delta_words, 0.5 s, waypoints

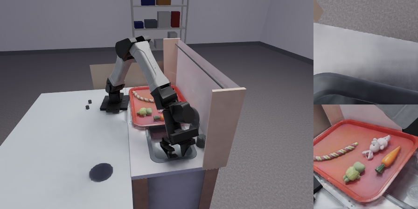R 76 560 548, 22 88 -42, -93 6 -37, 54. Camera 524, 0 51 86, 100 0 0

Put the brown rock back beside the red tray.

R left 2 up 1 away 3 tipaway 1 close 54
